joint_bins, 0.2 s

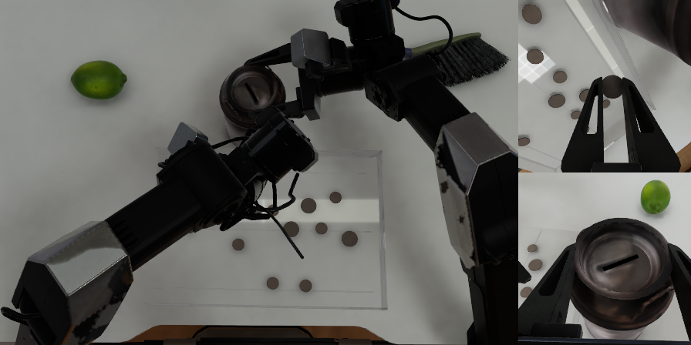R joints 24 134 -109 17 67 -41, 409 16 154, -9 96 -25, 99 10 1, 70. L joints -51 121 -112 59 16 -108, 308 17 116, 39 -12 -91, 78 -48 40, 18. Camera 103 1 876, 25 1 -97, 0 -100 -1

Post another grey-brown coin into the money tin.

128 128 128 128 128 128 155 141 120 127 129 105 116 7
